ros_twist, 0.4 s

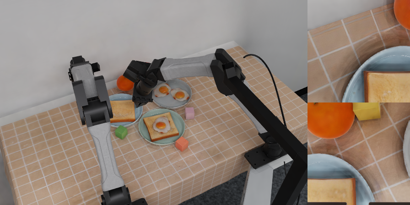R 406 59 42, 53 3 -85, -38 -89 -26, 0. L 453 194 40, 23 -37 -90, -36 -89 28, 0. Camera -491 424 1056, 63 -31 -72, -44 -90 0

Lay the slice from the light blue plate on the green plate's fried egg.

right_twist: {linear: {x: 0.002, y: 0.007, z: -0.016}, angular: {x: 0.00, y: 0.01, z: -0.01}}
right_gripper: {position: 0.000}
left_twist: {linear: {x: -0.004, y: -0.009, z: -0.015}, angular: {x: 0.00, y: 0.00, z: 0.00}}
left_gripper: {position: 0.000}
